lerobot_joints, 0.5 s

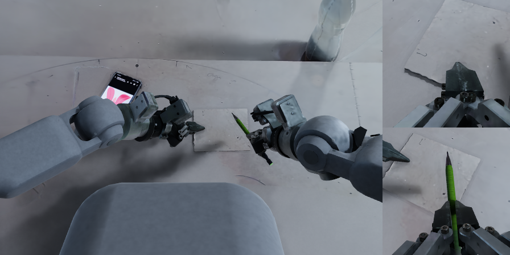R joints 22 25 -74 119 100 -35 27, 476 -137 47, 45 32 -83, 57 -82 -1, 8. L joints 5 -47 50 -95 -51 25 17, 512 -27 8, 31 -71 -64, -92 -39 -1, 0. Camera -17 -13 1036, 46 1 -89, 2 -100 0
{"right_j1.pos": 22.0, "right_j2.pos": 25.1, "right_j3.pos": -73.7, "right_j4.pos": 118.6, "right_j5.pos": 99.7, "right_j6.pos": -34.5, "right_j7.pos": 27.1, "right_grip.pos": 10, "left_j1.pos": 4.9, "left_j2.pos": -47.4, "left_j3.pos": 49.8, "left_j4.pos": -95.1, "left_j5.pos": -50.7, "left_j6.pos": 24.7, "left_j7.pos": 17.2, "left_grip.pos": 0}

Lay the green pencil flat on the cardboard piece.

{"right_j1.pos": 23.3, "right_j2.pos": 37.3, "right_j3.pos": -78.8, "right_j4.pos": 109.4, "right_j5.pos": 99.9, "right_j6.pos": -30.5, "right_j7.pos": 25.3, "right_grip.pos": 0, "left_j1.pos": 2.8, "left_j2.pos": -47.3, "left_j3.pos": 52.8, "left_j4.pos": -95.2, "left_j5.pos": -52.6, "left_j6.pos": 23.9, "left_j7.pos": 15.7, "left_grip.pos": 0}
